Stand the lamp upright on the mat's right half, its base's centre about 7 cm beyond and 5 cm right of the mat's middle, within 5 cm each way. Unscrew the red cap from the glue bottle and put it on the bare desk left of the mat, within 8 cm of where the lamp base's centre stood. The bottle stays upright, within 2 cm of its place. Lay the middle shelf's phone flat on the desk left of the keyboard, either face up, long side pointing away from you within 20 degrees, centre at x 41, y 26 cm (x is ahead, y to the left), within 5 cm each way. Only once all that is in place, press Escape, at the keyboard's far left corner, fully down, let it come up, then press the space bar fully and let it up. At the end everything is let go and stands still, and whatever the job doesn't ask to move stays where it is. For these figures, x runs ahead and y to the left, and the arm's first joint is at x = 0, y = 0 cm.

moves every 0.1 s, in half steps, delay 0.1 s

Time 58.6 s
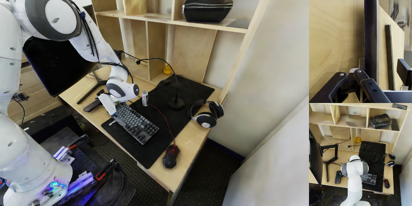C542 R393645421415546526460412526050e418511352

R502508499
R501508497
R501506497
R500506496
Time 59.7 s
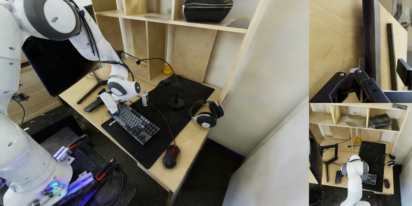C542 R401641422421558520450420533048e414505348

R580378502461508421460
R571398495461512416460
R569426483463516417464
R590474468468526417475
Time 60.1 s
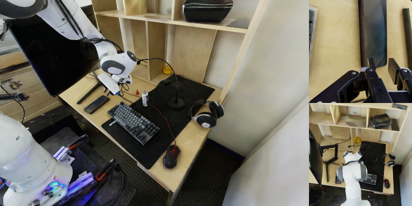C542 R413628426448585509427450546015e405496341

R612508458473532418485
R620546451477534425495
R617566450482534434500
R582572462491524452500
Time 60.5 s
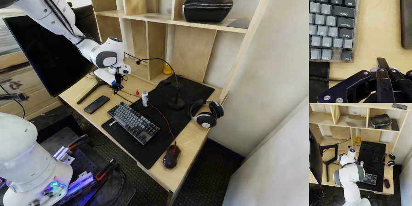C542 R431632422486599501422488562000e400494339

R551572473495516468500
R522548482499510482500
R507522489499506491500
R502500492501504495500
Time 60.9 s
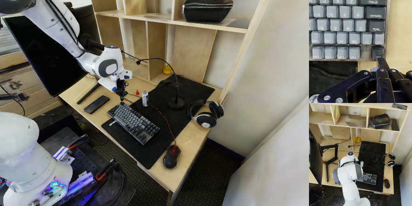C542 R437643419498600498426499567000e399497344

R501488495
R501486495
R500486496
R500486496
R499486494
R499486494
R497486495
R497486495
R497486495
R499486494
R499486494
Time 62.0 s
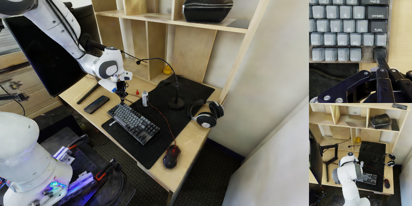C542 R437643419498600498426500567000e399497344

R499486494
R498488492
R498488492
R496488493
R496488493
R496488493
R498488492
R498488492
R497488490
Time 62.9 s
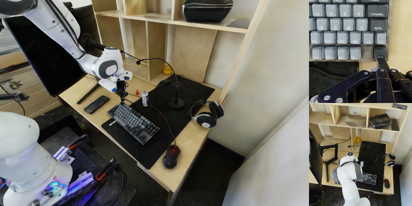C542 R438643420499600499426500568000e399497344

R495488491
R495488491
R495494491
R494500490
R494502490
R494508490
R492514491
R493514492
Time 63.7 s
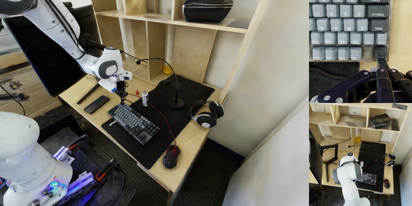C542 R438644419499600499426500568000e399497345

R494518494
R493522495
R493520495
R491524496
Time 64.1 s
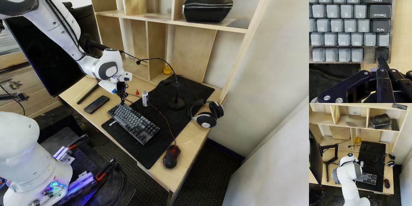C542 R438644419500600499426501568000e399497345

R500500500
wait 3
R500482484
R501466467
R503460422
R503456378
R499466339
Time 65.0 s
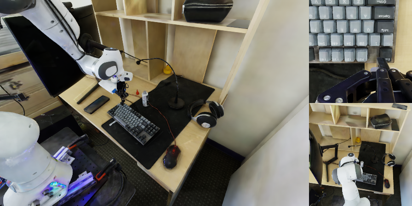C542 R440642414500600498427501569000e399495341

R497474319
R492488319
R490496328505494501500
R487506366505494501500
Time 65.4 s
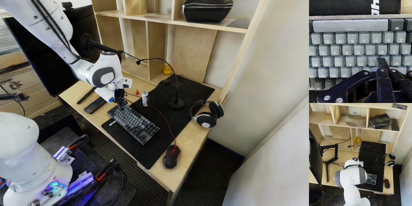C542 R442642390500600497428502570000e400489330

R487514401505494501500
R487510443504494500500
R490502471504494500500
R495496487503496501500
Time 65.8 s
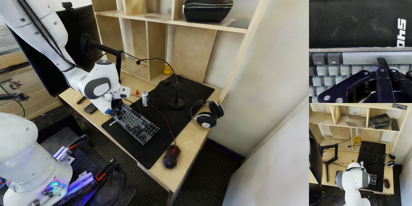C542 R440645378500600498428502570000e400487324

R496492493503496501500
R497492495503496501500
R497492495503496501500
R497492495503496501500
R497492495503496501500
R497492495503496501500
R496492493
R496492493
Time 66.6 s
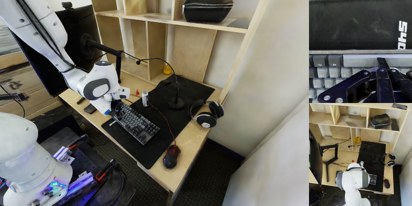C542 R440644378500600499427501569000e400487324

R497494495
R500496496
R501498497
R501498497
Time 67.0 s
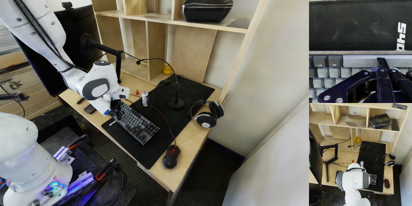C542 R440644378500600499427501568000e400486323

hold
hold
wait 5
R503504501
R505510504
